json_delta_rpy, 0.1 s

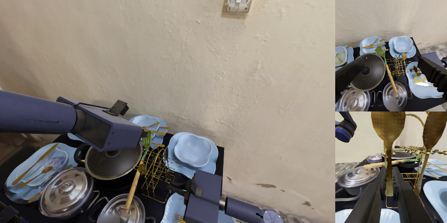R 575 -14 137, 35 93 -7, 93 -35 -1, 8. L 626 97 356, 60 -36 -71, -51 -86 0, 80. Base. Camera 359 1 626, 78 0 -63, 0 -100 0

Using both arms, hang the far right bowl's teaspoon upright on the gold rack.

{"right": {"position": {"x": 0.7, "y": 2.3, "z": 0.2}, "grip": 0.03}, "left": {"grip": 0.99}}
